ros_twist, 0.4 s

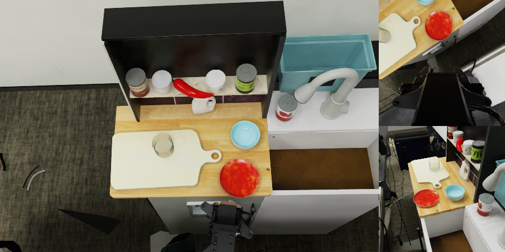R 131 -18 179, 30 -5 -95, -52 -85 -12, 39. Camera -1 0 937, 39 7 -92, 1 -100 -7

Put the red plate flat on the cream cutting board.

twist: {linear: {x: 0.020, y: -0.007, z: -0.064}, angular: {x: 0.18, y: -0.28, z: -0.61}}
gripper: {position: 0.030}
